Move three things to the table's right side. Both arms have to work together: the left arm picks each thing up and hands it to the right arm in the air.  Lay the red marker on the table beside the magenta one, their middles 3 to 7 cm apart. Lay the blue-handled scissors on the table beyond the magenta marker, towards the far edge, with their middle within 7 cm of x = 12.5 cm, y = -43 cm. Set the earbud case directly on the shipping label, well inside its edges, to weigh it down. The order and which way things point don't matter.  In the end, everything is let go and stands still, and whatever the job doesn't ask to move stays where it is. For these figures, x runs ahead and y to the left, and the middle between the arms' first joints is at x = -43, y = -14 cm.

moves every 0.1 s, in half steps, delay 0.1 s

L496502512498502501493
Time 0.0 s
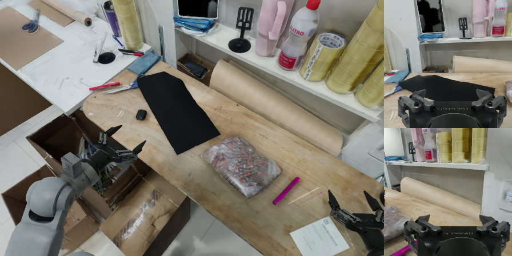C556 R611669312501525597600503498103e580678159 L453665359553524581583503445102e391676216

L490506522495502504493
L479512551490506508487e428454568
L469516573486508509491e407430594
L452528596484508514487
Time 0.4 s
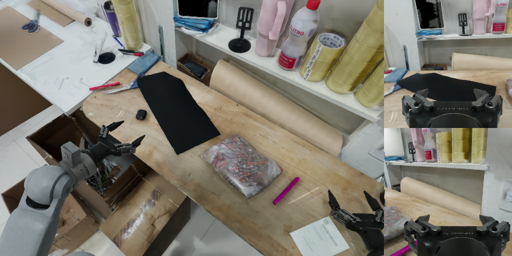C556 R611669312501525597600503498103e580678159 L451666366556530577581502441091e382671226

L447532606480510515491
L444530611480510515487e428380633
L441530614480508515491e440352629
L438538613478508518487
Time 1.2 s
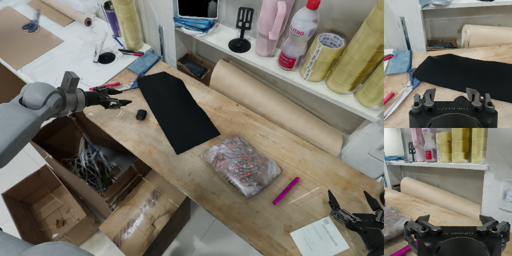C556 R611669312501525597600503498103e580678159 L436676408559560554568499427062e369612282

L428542612483508525492
L440536604487506519495
L452534596490506516500
L466540568496502512500
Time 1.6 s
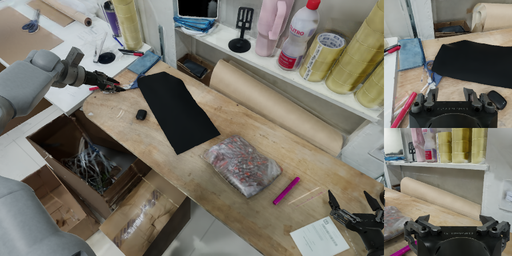C556 R611669312501525597600503498103e580678159 L427684427555573541561498421053e392597311

L481534551501500508500
L493526523
L501520515
L501506508
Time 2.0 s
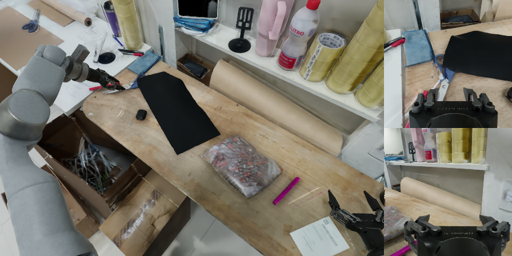C556 R611669312501525597600503498103e580678159 L424691435551576539561499421052e403606322

L503504501
L504498501
L504498501
hold
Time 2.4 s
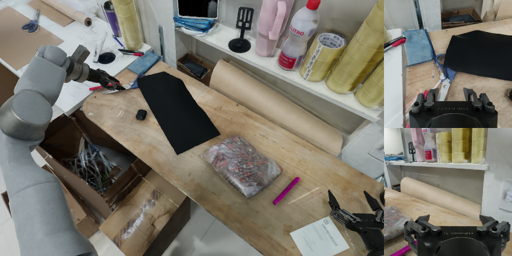C556 R611669312501525597600503498103e580678159 L424692436551576539561500421052e404607323

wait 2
L504502505502498499500
L506504511503496497500
L509506514506494492500
L504512518506490492500
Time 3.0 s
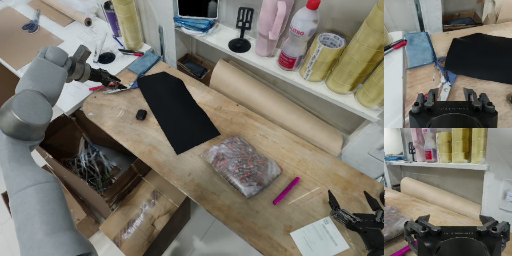C556 R611669312501525597600503498103e580678159 L425692438552575542562500422052e404608323

L502512514504492494500
L503510509503494495500
L499506504
L496506499
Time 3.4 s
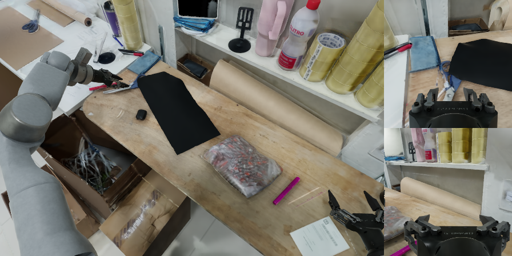C556 R611669312501525597600503498103e580678159 L427693441553571547566500425052e403609322

L495502497
L496502499
L496500499
L496500499
hold
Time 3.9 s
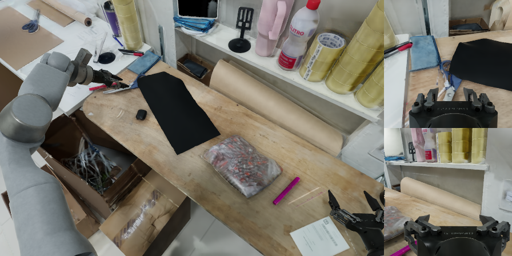C556 R611669312501525597600503498103e580678159 L426693441553571547566500425052e403610322

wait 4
L501506497
L501512497
L504512499
L504514501
L507514502
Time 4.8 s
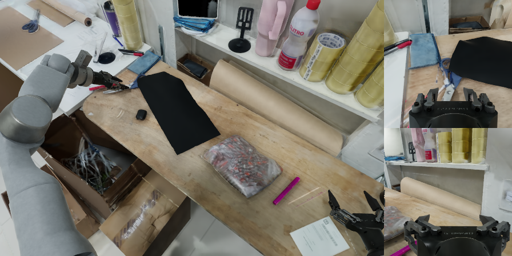C556 R611669312501525597600503498103e580678159 L426695440553571547567500425052e403610322

L505510503
L510506505
L511508507
L512512504
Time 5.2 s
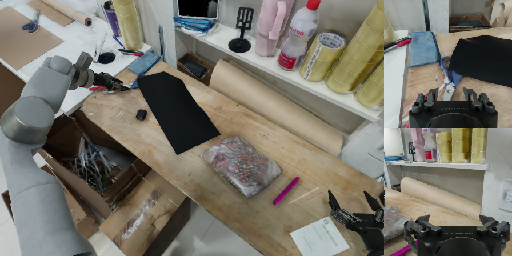C556 R611669312501525597600503498103e580678159 L426697441553571547567500426052e403612323

L510512505
L511512507
L511512507
L512512504
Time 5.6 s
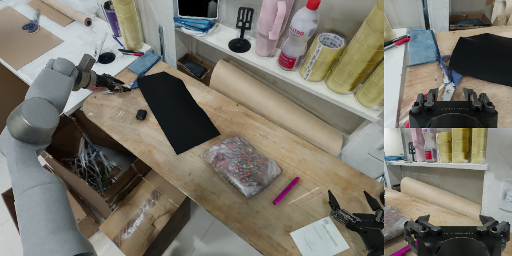C556 R611669312501525597600503498103e580678159 L427700441553571547567500426052e405614324

L512512504
L513512506
L511512507
L511512507
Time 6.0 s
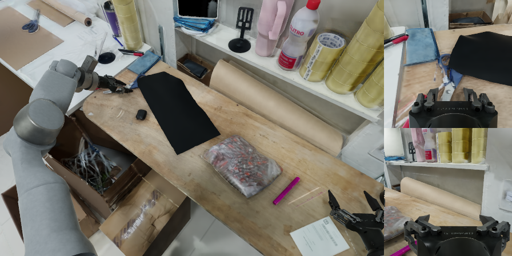C556 R611669312501525597600503498103e580678159 L429702442553571547567500426052e406616325

L510512505
L511516503
L500500500500500500500
L500500500
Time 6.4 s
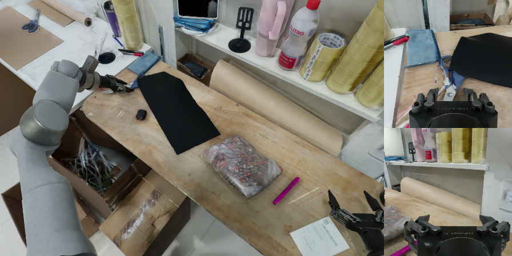C556 R611669312501525597600503498103e580678159 L429703444553570548567500426052e408618325

hold
hold
L506502500
L506502500
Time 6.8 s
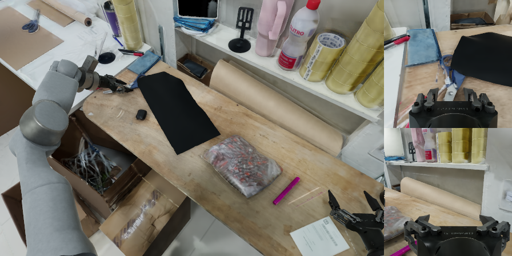C556 R611669312501525597600503498103e580678159 L429703444553570548567500426052e408618325

L506502500
hold
hold
hold
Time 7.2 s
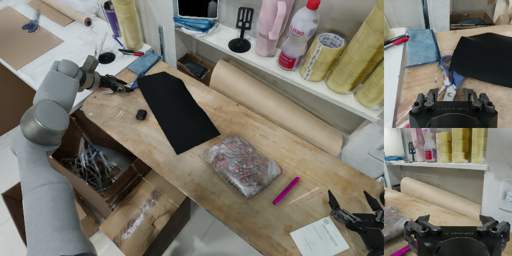C556 R611669312501525597600503498103e580678159 L429703444553570548567500426052e408618325

hold
L504500499500500500482
L508500497500500500482
L503500497500500500460
L495500497500500500463
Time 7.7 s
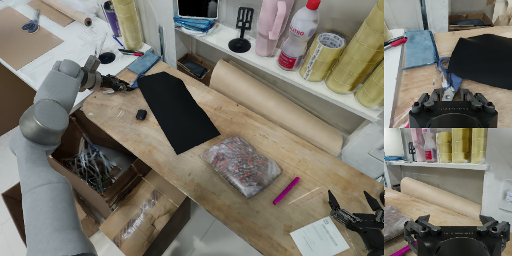C556 R611669312501525597600503498103e580678159 L431703444553570548567500426037e408618325

L493502498500500500465
L493502498500498500465
L494502500500498500465
L490500495
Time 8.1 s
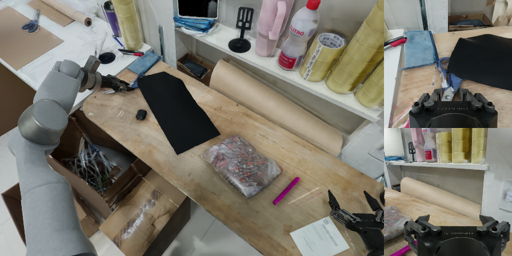C556 R611669312501525597600503498103e580678159 L431703444553570548567500426036e407617325

L487500492
L478500484
L472500480
L466500473
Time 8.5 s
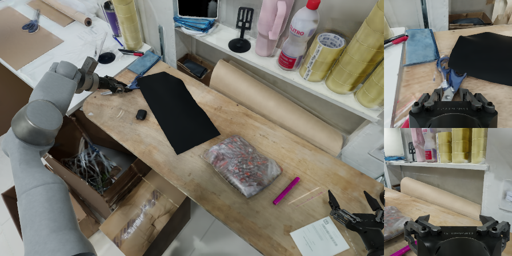C556 R611669312501525597600503498103e580678159 L428703441553570548567500426036e404615323

L465498470
L463498466
L467498464
L474496460
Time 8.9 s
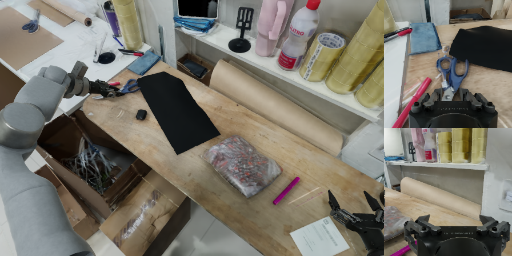C556 R611669312501525597600503498103e580678159 L420703435553570548567500426036e397612318

L479494454
L484486453
L491480453
L498472461
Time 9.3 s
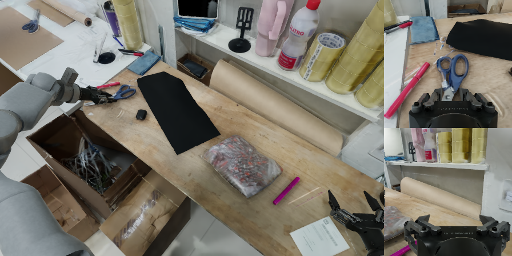C556 R611669312501525597600503498103e580678159 L414702426552571548567500426036e388607311

L500468468
L504470482
L506474492
L506484498e498488494
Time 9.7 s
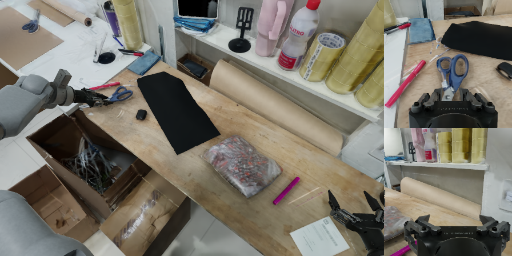C556 R611669312501525597600503498103e580678159 L412697419553571547567500426036e382603303

L503490503
L506494504
L508490506
L506490506
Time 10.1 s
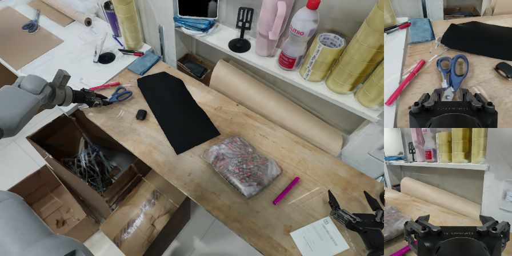C556 R611669312501525597600503498103e580678159 L412697419553571547567499426036e381602303

L506490506
L504494505
L503496503
hold
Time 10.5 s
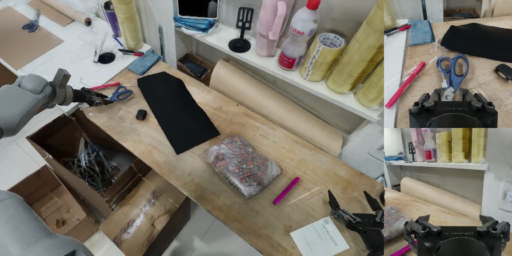C556 R611669312501525597600503498103e581677159 L413696419553570548567500426036e381602303

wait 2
R491498505497496499500 L508490497
R480496511495490497500 L513482494
R458488525491480492493e585452503 L530470482500504500490
R442484534488472489493e618430512 L543464471501506502490
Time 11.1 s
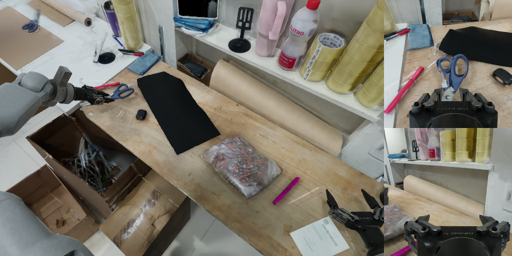C556 R608668313497528596600502503102e586675160 L415693419553570548567500426036e380601301

R425484542484464484491 L573456461503512501490
R418484546482462485495 L593458450505518503490
R416478551484460482493e646388578 L607468441506526504490
R418476550485460480495e647344586 L617476438506530504490
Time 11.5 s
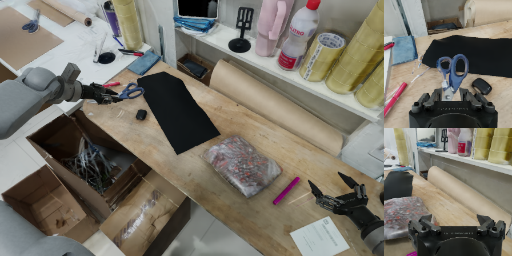C556 R592665322476539589596495528093e611659169 L430684411555570545559505419036e376598295

R421482549486460475493 L618480436508532504490
R421482549488462477500 L618478436508532504490e496498493
R425484548489464474494 L617476438508532504490e502496499
R431492546488464470500 L617474438509530503490
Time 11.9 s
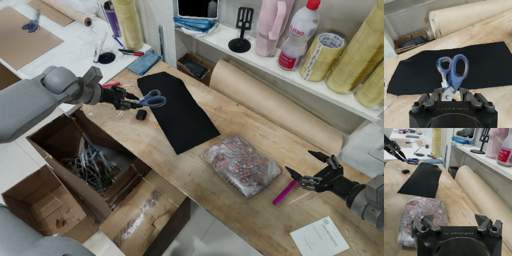C556 R574658332458549576583486554086e634618191 L453679400562570536540512409036e376595293

R423496549488462470494e467308654 L616478436509532503490
R420488550493462473495 L618474438509532503490
R418482552496464476494 L615476439511532503490
R418478552498464475500 L614478437511532501490
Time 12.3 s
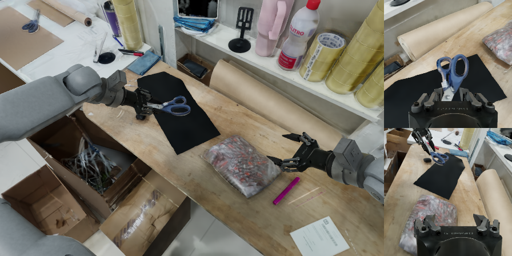C556 R558656341451563560562476575079e629577219 L477673388567569527518520404036e379591296

R420480552501466477500 L612480438509530501490
R421480554503468478500 L612478438509530501490
R427492547503476484500 L612478438511532501490
R435498545503482489500e459490575 L610478438511532501490
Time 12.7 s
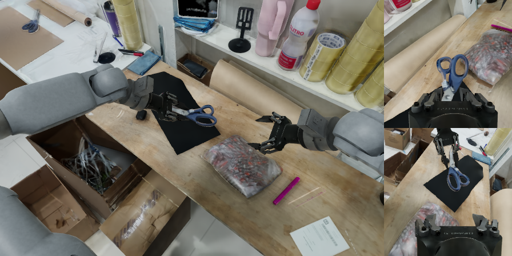C556 R541652351448571549538468587077e618565240 L500667376572567517497527404036e387585302

R447510532500490494500e473502559 L598480446508528499490e543486534
R456514527 L586482455506524500490e540492531
R473514515 L557490469504516501490
R484510509 L537494479504510499490
